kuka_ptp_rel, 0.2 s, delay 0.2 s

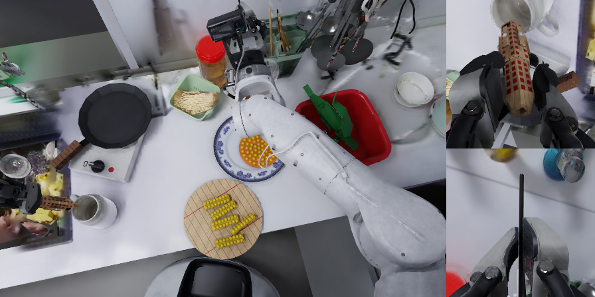R joints 1 -82 -13 -59 -14 39 -12, 717 34 331, 94 31 17, 23 -91 35, 3. L joints 52 29 -48 -116 133 -7 68, 252 399 234, 1 -36 -93, -19 92 -36, 22. Camera 218 -6 841, 32 5 -95, 16 -99 0

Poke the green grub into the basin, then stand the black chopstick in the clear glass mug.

R: PTP_REL {A1 -3.92, A2 0.09, A3 1.15, A4 1.66, A5 0.13, A6 0.24, A7 -4.61}
R: GRIP(0.0)
L: PTP_REL {A1 5.05, A2 -3.00, A3 -4.06, A4 -2.85, A5 2.99, A6 -6.67, A7 -3.53}
L: GRIP(0.0)
